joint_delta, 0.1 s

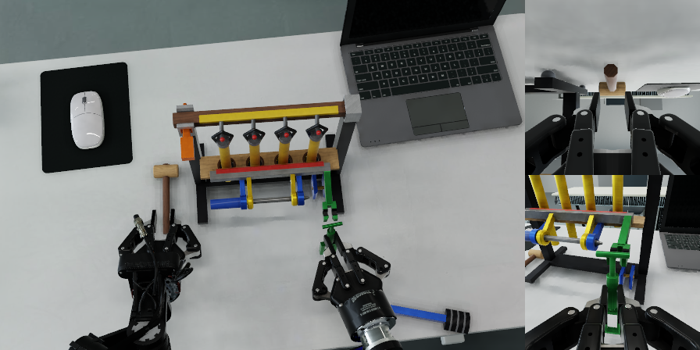R joints -7 -3 40 87 18 6 33, 361 -84 101, 92 24 -30, 24 -97 -3, 12. L joints -32 11 -3 -62 105 25 38, 446 193 36, 87 -5 -50, 6 100 1, 29. Camera 93 54 1212, 33 -3 -94, -9 -100 0

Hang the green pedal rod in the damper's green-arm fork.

R506510515490501493488488 L500500500500500500500501
